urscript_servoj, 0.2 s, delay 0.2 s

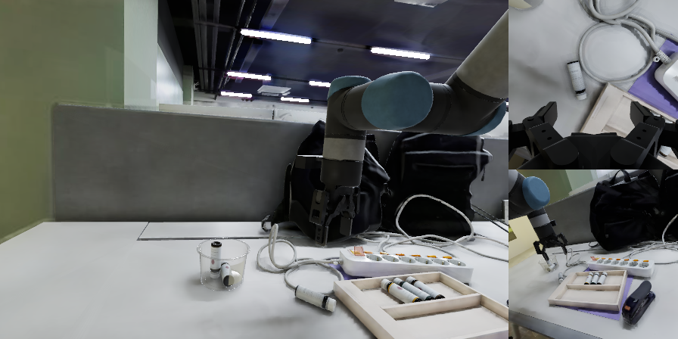R joints -182 -77 121 -135 -90 -33, 482 119 137, 1 0 -100, 52 -86 0, 85. Camera 33 383 312, 97 -20 -10, -19 -98 6
servoj([-3.1743, -1.3499, 2.1181, -2.3502, -1.5670, -0.5762])
rq_move(0)

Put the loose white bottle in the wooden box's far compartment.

servoj([-3.1050, -1.2253, 2.1436, -2.4896, -1.5737, -0.7420])
